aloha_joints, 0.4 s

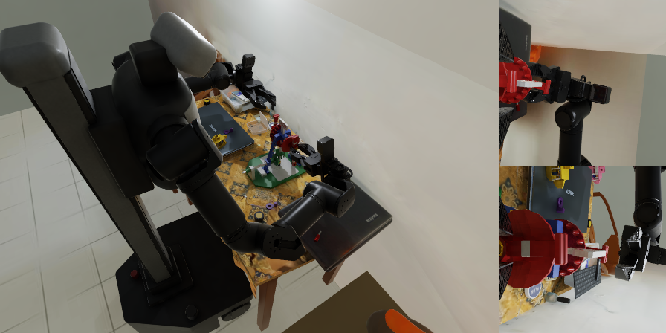R joints -26 -36 27 -85 -25 -2 75, 453 -72 183, -1 96 -27, 99 4 11, 24. L joints -16 39 -10 -94 40 14 -76, 444 120 260, 5 -100 -1, -99 -5 9, 41. Camera -62 -707 959, 30 60 -74, 89 -45 0
[-0.277, 0.684, -0.175, -1.634, 0.703, 0.236, -1.334, 0.44, -0.462, -0.635, 0.467, -1.476, -0.439, -0.031, 1.309, 0.26]

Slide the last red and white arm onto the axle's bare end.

[-0.277, 0.684, -0.175, -1.634, 0.703, 0.236, -1.334, 0.45, -0.462, -0.624, 0.476, -1.491, -0.430, -0.018, 1.293, 0.00]
